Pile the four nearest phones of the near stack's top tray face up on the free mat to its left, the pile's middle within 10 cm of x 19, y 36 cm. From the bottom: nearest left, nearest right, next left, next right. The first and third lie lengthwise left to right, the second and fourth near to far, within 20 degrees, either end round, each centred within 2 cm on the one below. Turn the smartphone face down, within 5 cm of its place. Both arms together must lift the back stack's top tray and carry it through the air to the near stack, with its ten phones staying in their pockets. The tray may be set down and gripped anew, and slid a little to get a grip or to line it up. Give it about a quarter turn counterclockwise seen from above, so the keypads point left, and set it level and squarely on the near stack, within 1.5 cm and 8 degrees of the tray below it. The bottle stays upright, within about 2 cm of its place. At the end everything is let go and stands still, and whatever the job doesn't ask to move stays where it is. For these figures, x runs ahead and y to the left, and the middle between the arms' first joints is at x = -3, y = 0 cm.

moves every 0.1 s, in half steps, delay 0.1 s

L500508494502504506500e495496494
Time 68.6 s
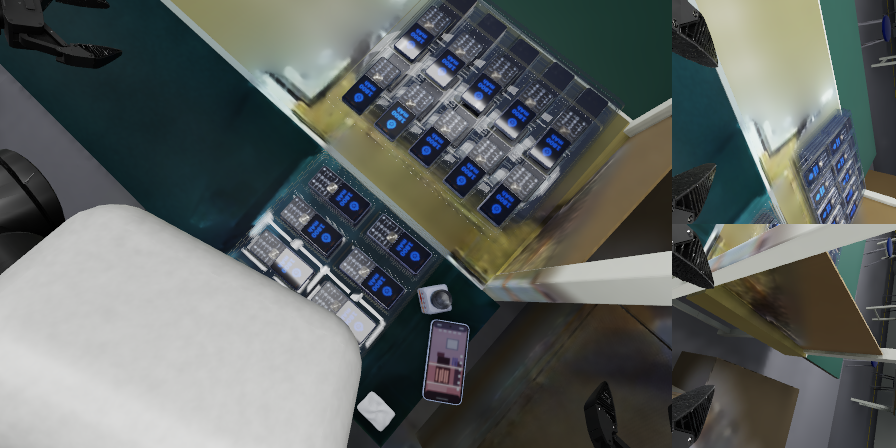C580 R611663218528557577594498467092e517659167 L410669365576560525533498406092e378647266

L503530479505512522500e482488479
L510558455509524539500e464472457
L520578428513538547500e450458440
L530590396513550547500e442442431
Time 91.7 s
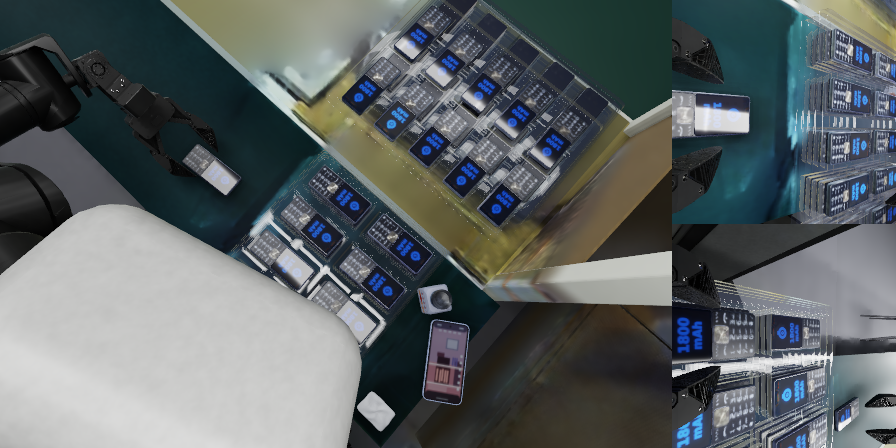C580 R474712211441562551565500576059e524613115 L435713317555571456438500422064e362625282

R499502498499500498481
R497502497499500498481
R500490497502500499485
R502478499500500500486
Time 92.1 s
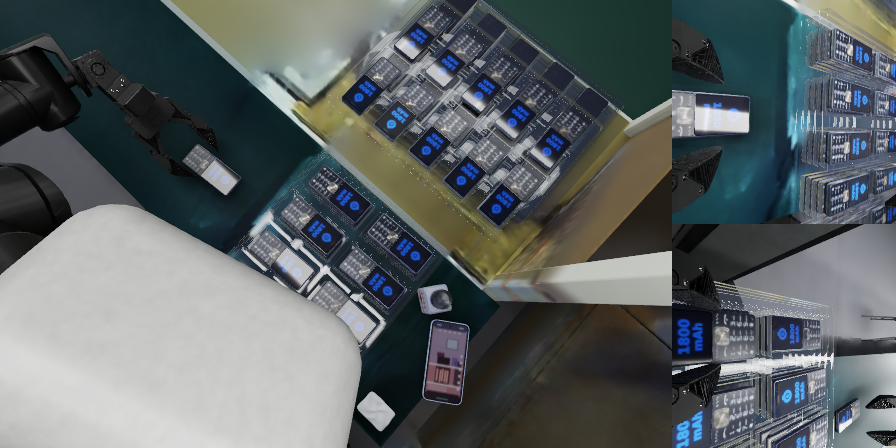C580 R473712210441563551565500576055e524613114 L435713317555571456438500422064e362625282

R500470500500500500486
R498466501501500502486
R499468498
R499480498
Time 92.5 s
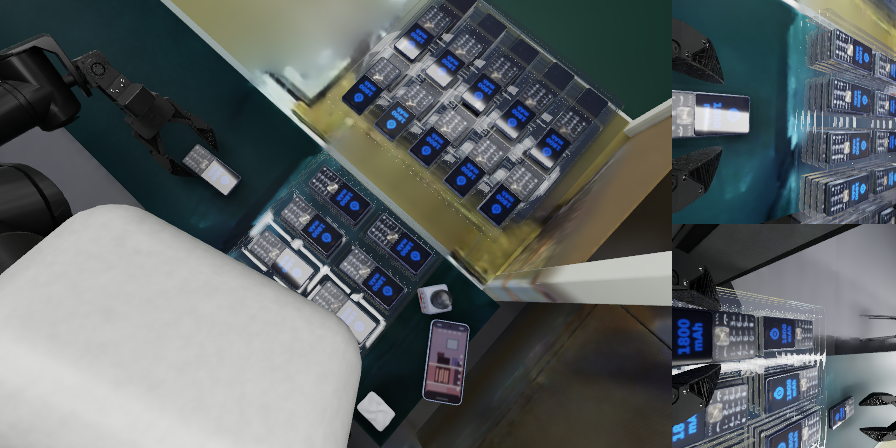C580 R473707210441563551566501576055e526609114 L435713317555571456438500422064e362625282

R497492500
hold
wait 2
R509498511500502497490e501502502
R535500539502506496490e505516506
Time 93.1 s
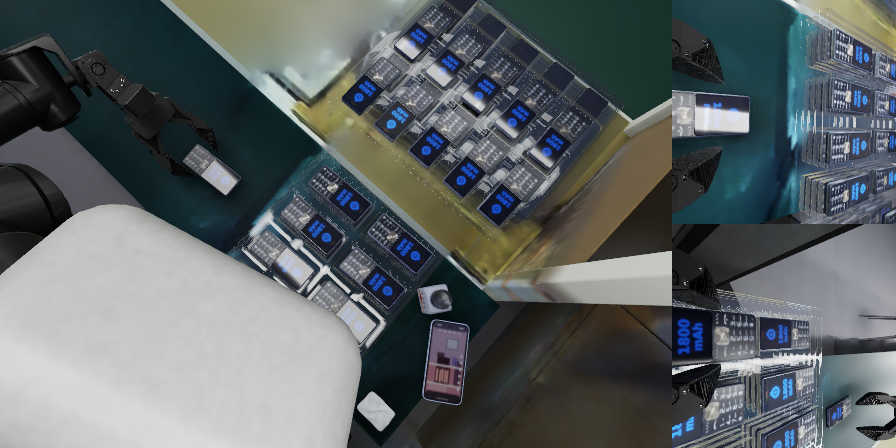C580 R474706210441563551566501575055e527608114 L435713317555571456438500422064e362625282

R567498577502512496490e511534517
R593490607502518493490e516550526
R602472628505520493490e523558533
R598454632506518498490e528562542
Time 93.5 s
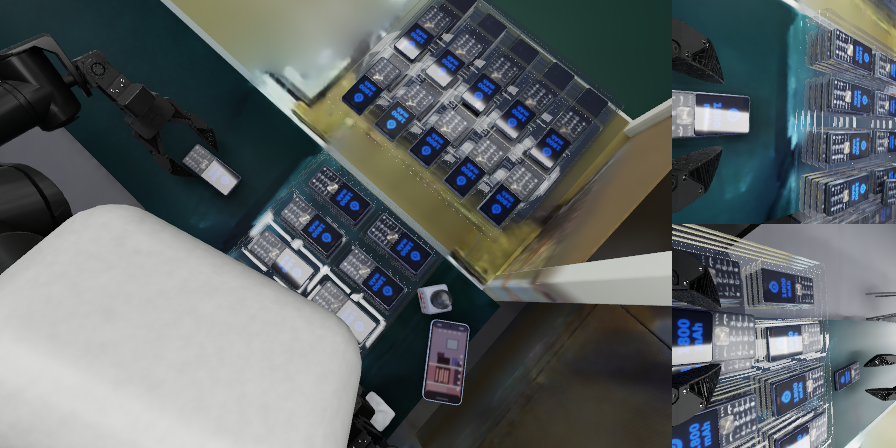C580 R488705225449566555573499568055e529615117 L435713317555571456438500422064e362625282

R590440629506516500490e534562550
R573428619507512502490e539556553
R554426601505506503490e541546555
R537430578e537536550
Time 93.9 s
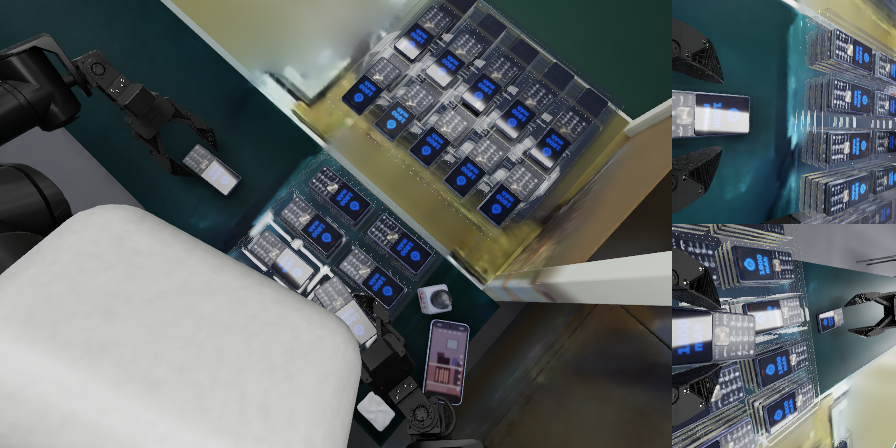C580 R504695248454565561580500560055e536626126 L435713317555571456438500422064e362625282

R522440557504500502490e529526541
R510460536e518514524
R503482516e506506510
R500492506
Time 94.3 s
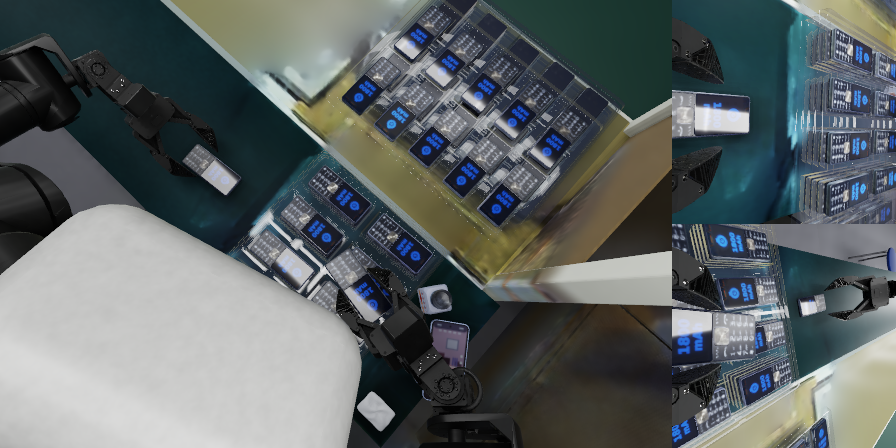C580 R509686257454563562580501559055e541630133 L435713317555571456438500422064e362625282

R498496501
R498496501
R498496501
hold
hold
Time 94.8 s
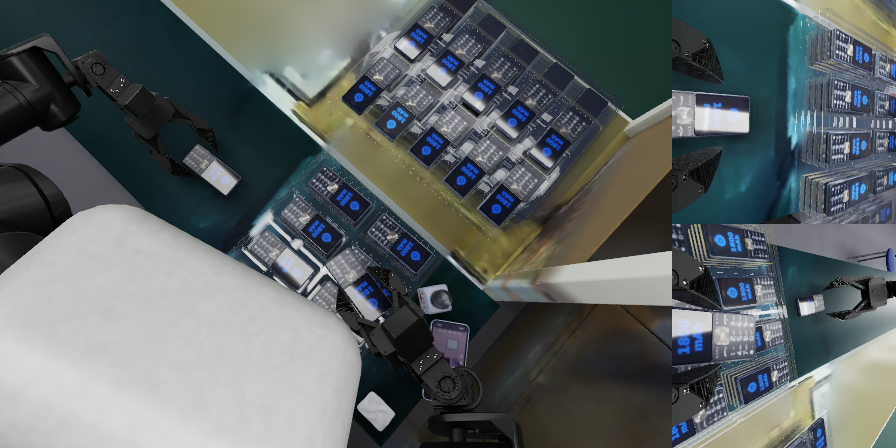C580 R509686257454563562580500560055e541631133 L435713317555571456438500422064e362626282

hold
L506500498e501502502
L526500494499500498500e505506503
L555498488497502497500e513514510
L580494480495504497500e520520515
L603490471495506497500e525524518
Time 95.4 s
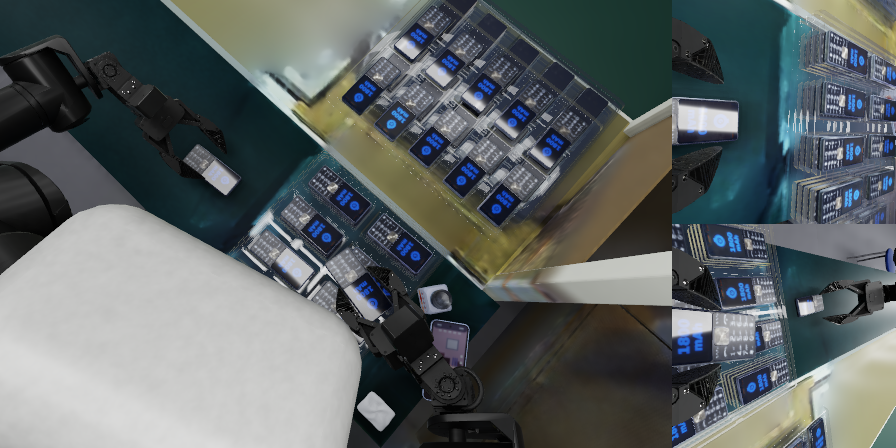C580 R508685257453563562580500560055e541631133 L442713315556570455438499422064e363627284

L621482464496508495500e529528522
L630474453496510495500e535528526
L636466444496510495500e539528530
L635458434497512497500e543528532
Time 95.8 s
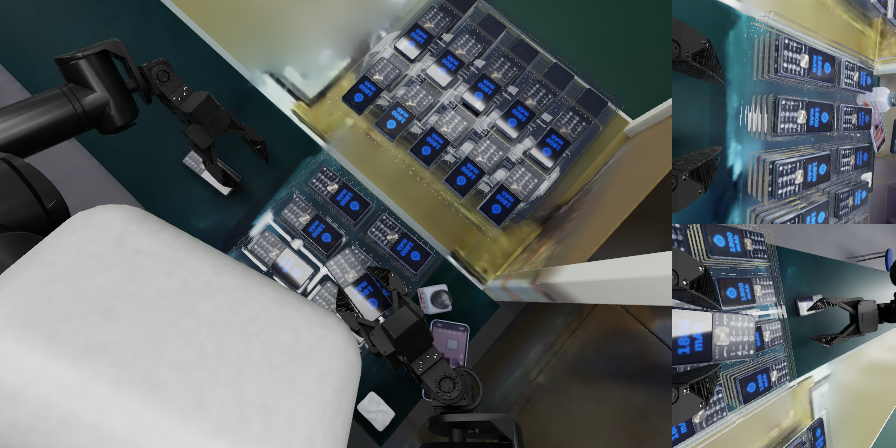C580 R508685257453563562580500560055e541631133 L465710308555567450435496424064e370632288

L627450425500512497500e545524535
L618442419502514499500e549522537
L601438412503514500500e551518538
L587436414506514500500e551514538
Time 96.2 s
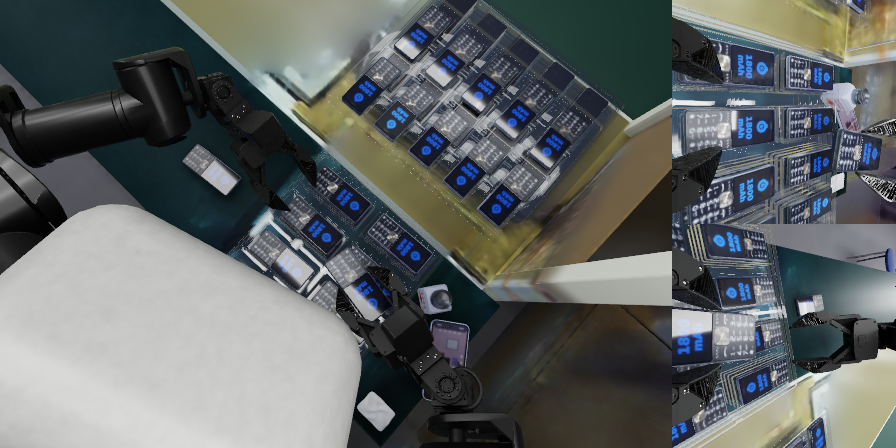C580 R508685257453563562580500560055e541631133 L489701293550567446430495429064e379637295

L567438412507514499500e549510540
L550440419508514501500e548504538
L531446425510512502500e546502537
L521452435510510502500e541498533
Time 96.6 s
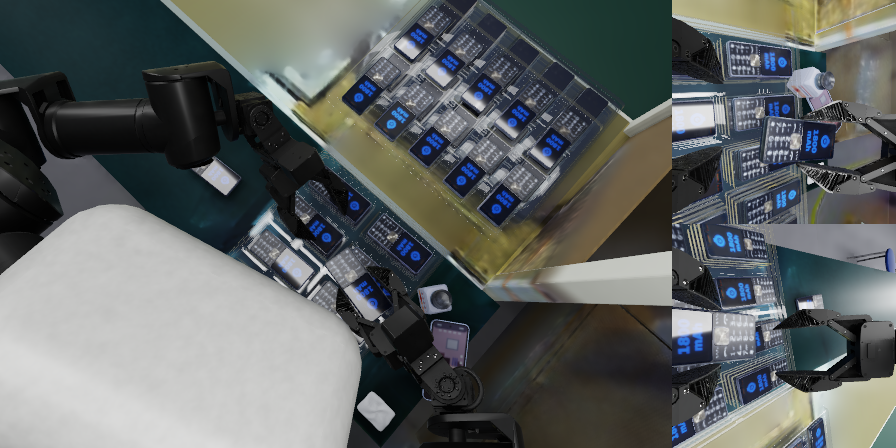C580 R508685257453563562580500560055e541631133 L501690277545571445425497434064e388639303

L509460443510510502500e537496529
L501466455510508502500e532496525
L498474463508506501500e524494519
L498480473507506499500e517496514
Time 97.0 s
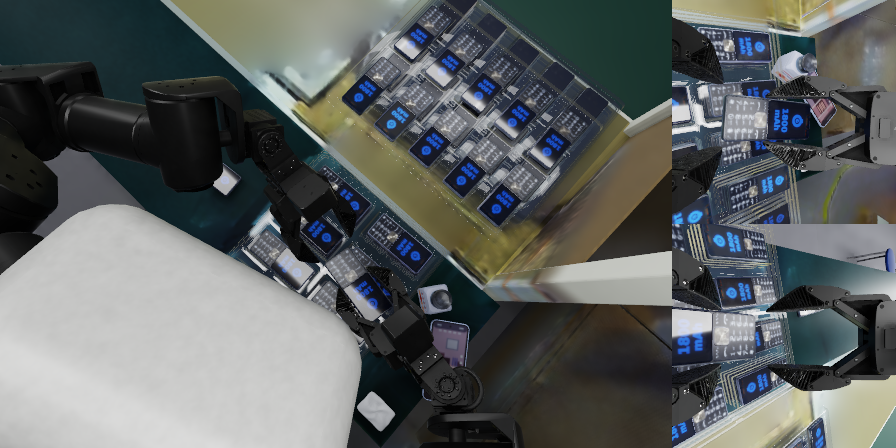C580 R508685257453563562580500560055e541631133 L502683267540576448422498438064e395638308

L497488484e509496508
L499494493e503498503
hold
hold
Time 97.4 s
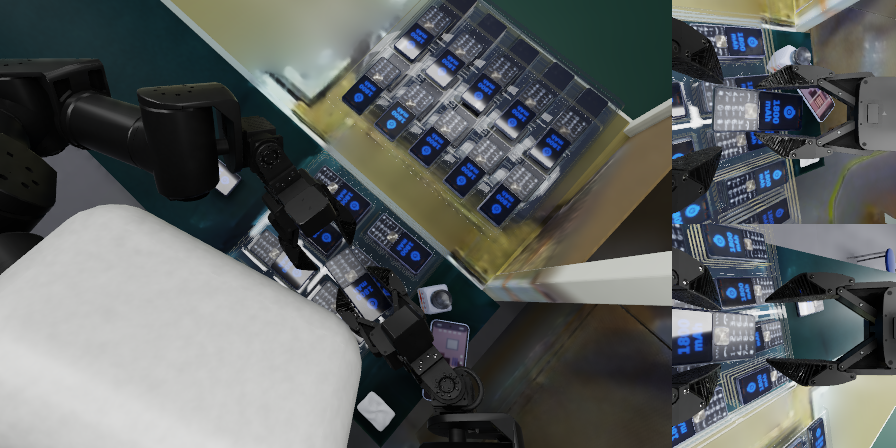C580 R508685257453563562580500560055e541631133 L501681265539577449420500439064e398638310

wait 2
L512514490e512510495
L534542472e534526487
L539550462e541532484
L519530473e525518489
L505508491
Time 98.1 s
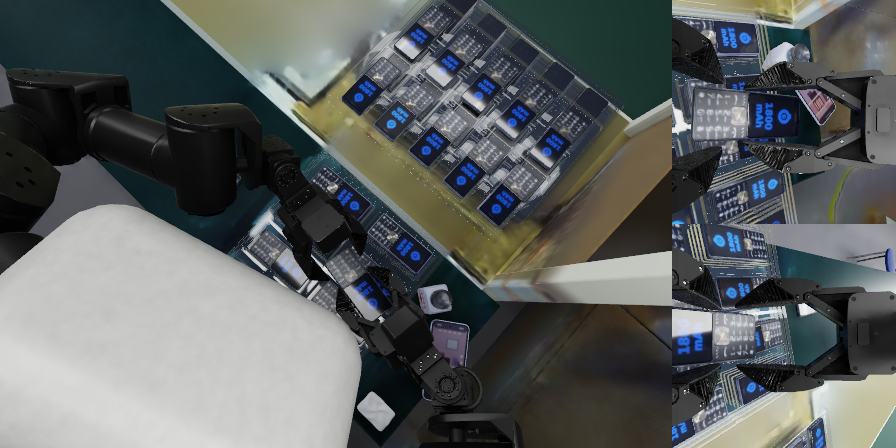C580 R508685257453563562580500560055e541631133 L506688260539577449420500439064e402641308

hold
hold
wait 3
L503500500500502500476
L503500500500502500476
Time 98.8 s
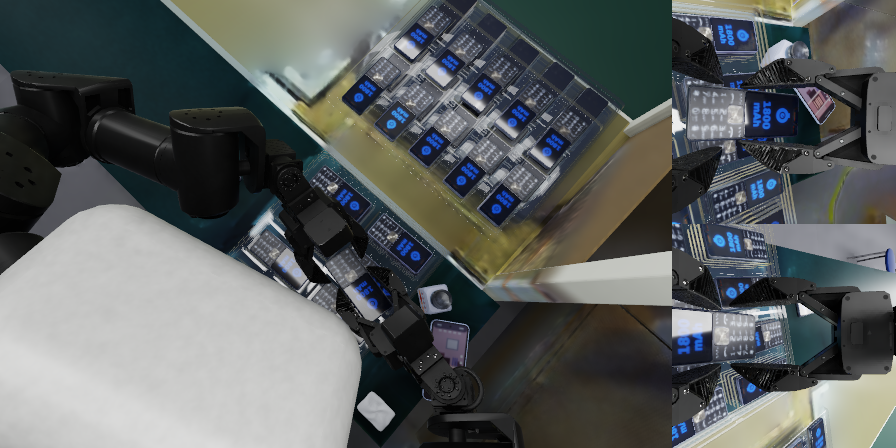C580 R508685257453563562580500560055e541631133 L507688260539577449420500440062e403642308

L500500500500500500481
L499500498500500500486
L499500498500500500486
L500500500500500500486
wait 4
R501500502500500500517
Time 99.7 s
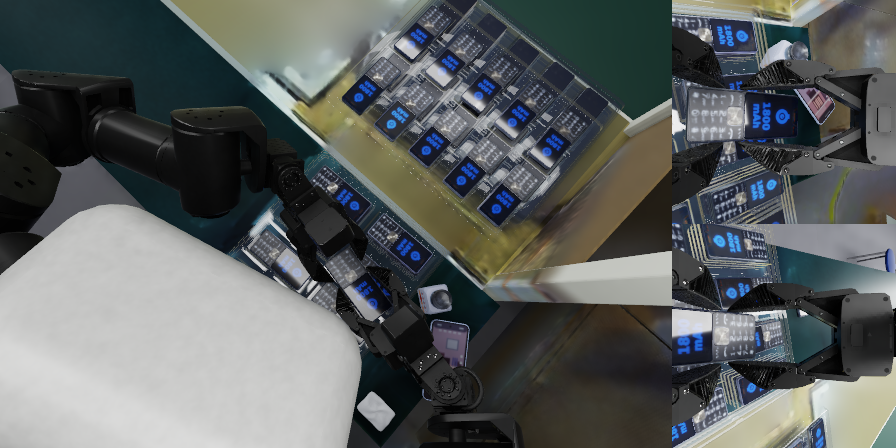C580 R508685257453563562580501560055e541631133 L507688260539577449420500440055e403642308

R501500502500500500517
R500502500500500500514
R500502500500500500506
hold
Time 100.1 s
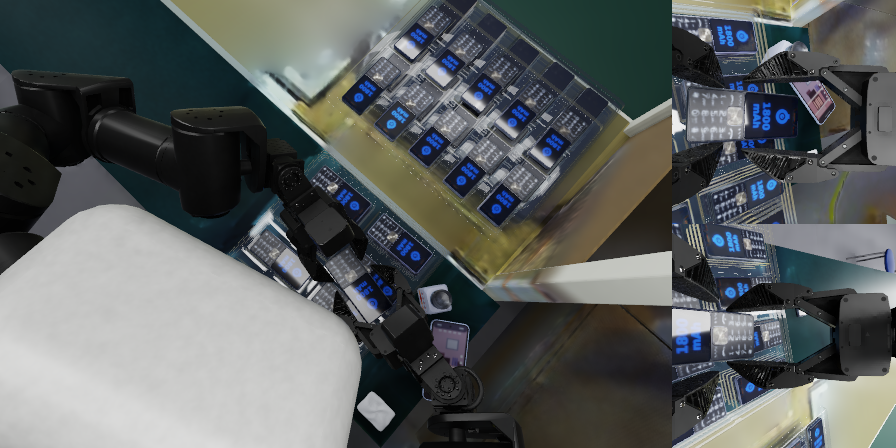C580 R508685258453563562580500560070e541631133 L507688260539577449420500440055e403642308

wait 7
L499500498e499500498
L500502494496498498490e492502494
L502502490492496496490e484506487
L501506489489492496490e476508478
L500508487489488496490e468510472
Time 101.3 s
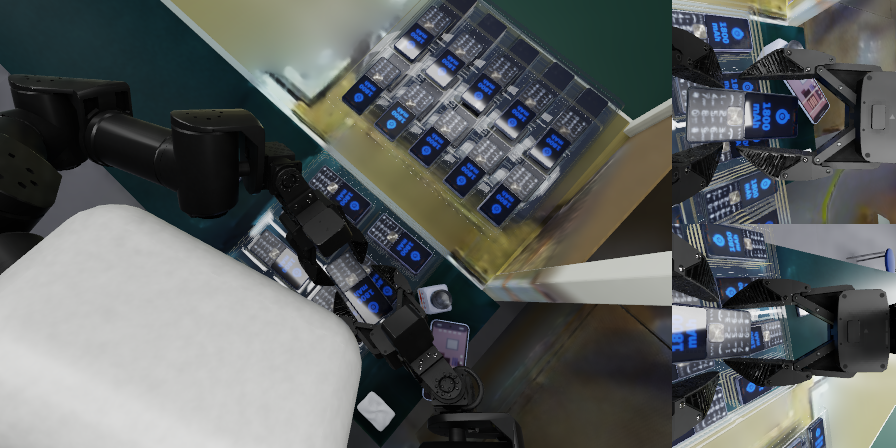C580 R508685258453563562580500560070e541631133 L507688258541574447421500438055e401643306

L498508486485486494490e462510464
L500506484484482493490e454508458
L498512491482476494490e447504453
L494510492481474493490e442500447
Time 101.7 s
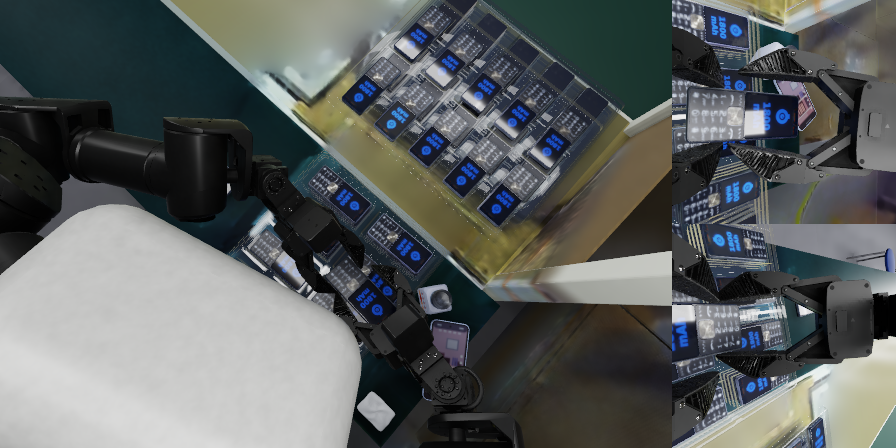C580 R508685258453563562580500560070e541631133 L508689255551566445429496430055e393644298

L488514502479470494490e436494442
L482518510481466495490e434486440
L477522522483462499490e431478440
L468524530483458501490e430470439
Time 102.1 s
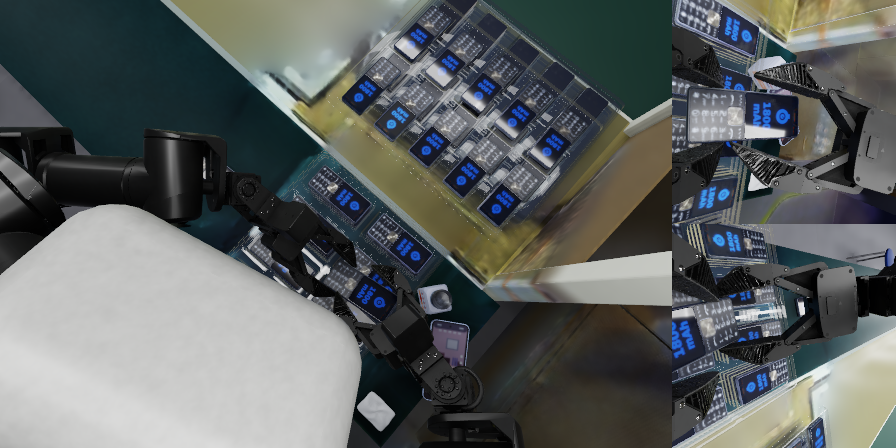C580 R508685258453563562580500560070e541631133 L506691255566556450445489417055e380642287

L458528543484456503490e430460439
L444532552485454504490e430450439
L432536562491450508490e433440442
L417540569493450511490e437432446
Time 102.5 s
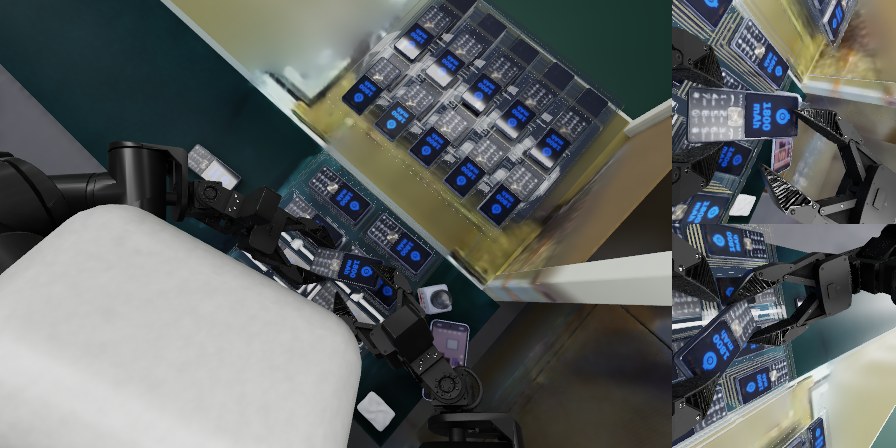C580 R508685258453563562580500560070e541631133 L498696265579552468475480405055e367634275

L404538573493452514490e442426452
L392540577497452515490e448422460
L384536579501452517490e455418465
L373534575502456522490e460414471
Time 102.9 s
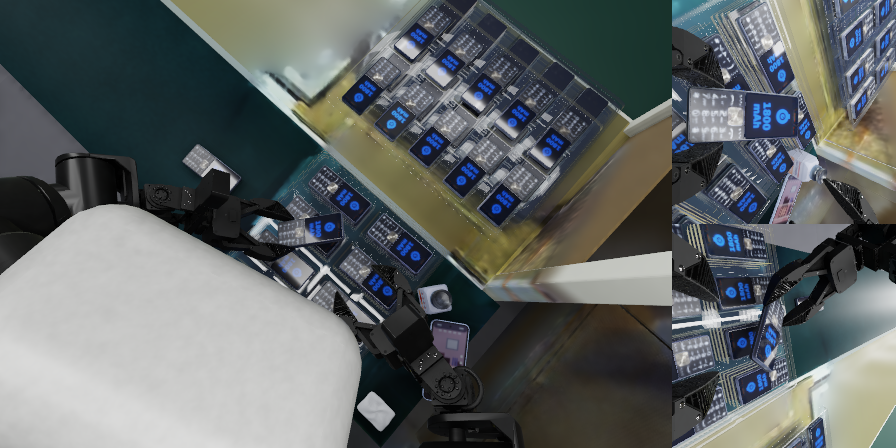C580 R508685258453563562580500560070e541631133 L480703280581558495511477403055e355620266

L367526575504458523490e466414479
L367518572507460520490e474416485
L371514567507466520490e481420490
L373510560507470520490e485426494
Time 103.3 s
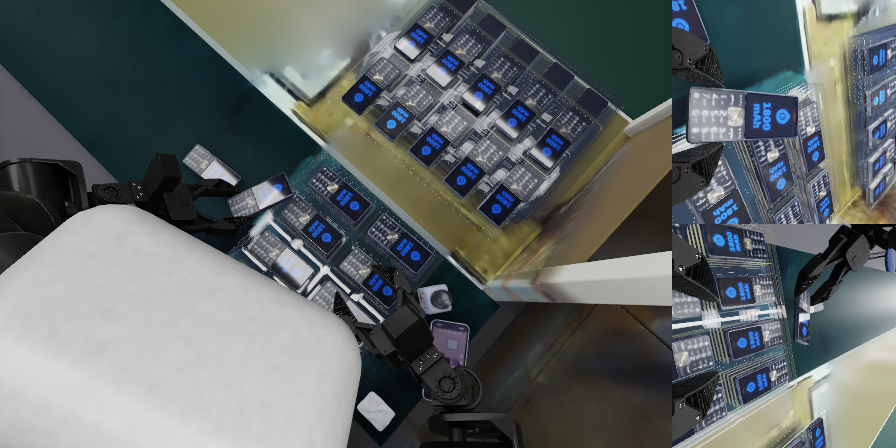C580 R508685258453563562580500560070e541631133 L454707295570569520542483411055e349603262

L384500558510472521490e490432498
L396496548508476519490e493440501
L416492539507482515490e497448503
L432490531506486510490e498460504
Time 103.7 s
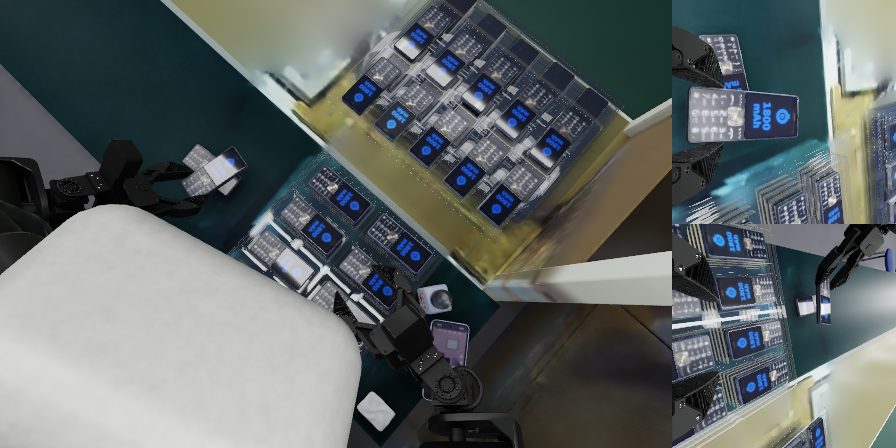C580 R508685258453563562580500560070e541631133 L432707306555575536560495420055e347591262

L448494522505490509490e500470503
L468498514502494506490e500484503
L488498507e500494500
L495498504
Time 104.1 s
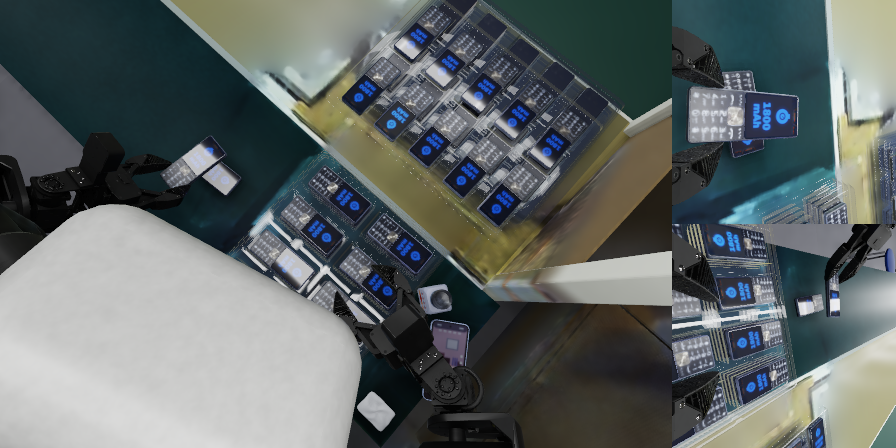C580 R508685258453563562580500560070e541631133 L424706310549577541565500424055e347585262

L498498504
hold
hold
hold
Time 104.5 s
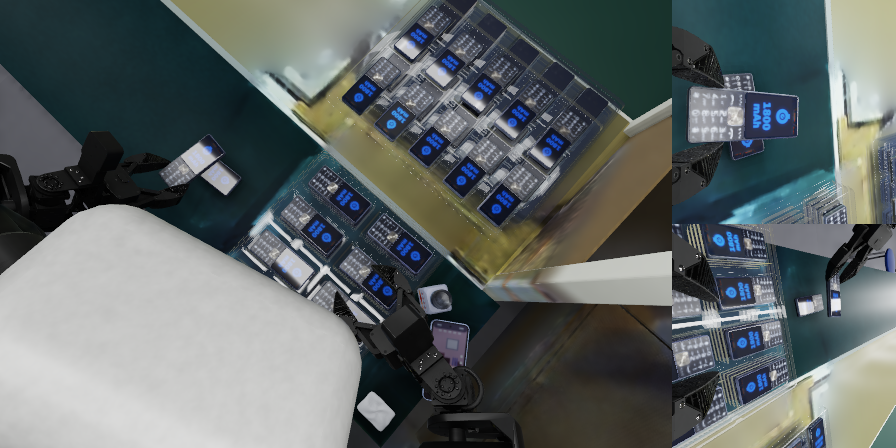C580 R508685258453563562580500560070e541631133 L423706310548577542565500424055e347586262

hold
L501512502e500512503
L507538505499498498490e501540510
L513568510e505570522
L520582515e510584531
L521576516e513576534
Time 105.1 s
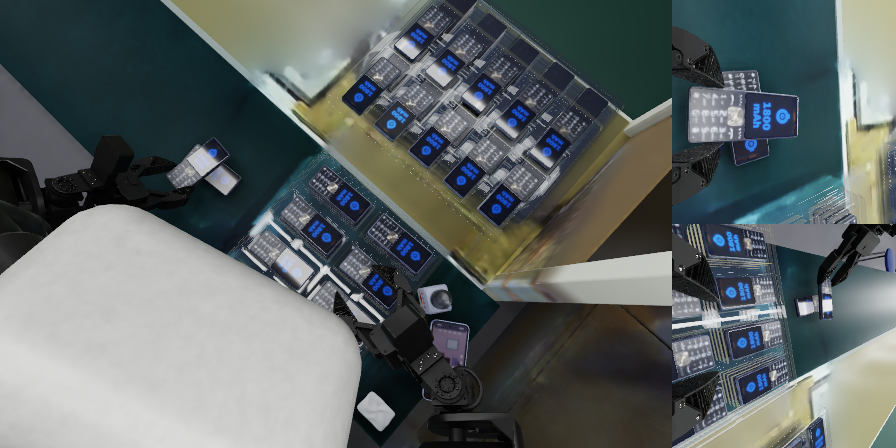C580 R508685258453563562580500560070e541631133 L425715311548577542566500425055e347593264

L517550511501502502490e512550527
L508522506e506522513
L504506502
hold
